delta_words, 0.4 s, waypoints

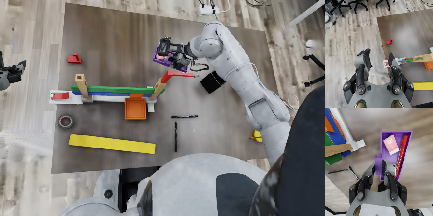R 238 732 402, -30 95 5, 21 2 98, 18. L -300 605 275, 10 56 82, 99 0 -12, 47. Camera 875, 25 94 25, 97 -26 0

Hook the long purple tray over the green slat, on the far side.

R left 138 up 65 near 59 ccw 9 tipleft 2 close 18 L right 0 tipaway 0
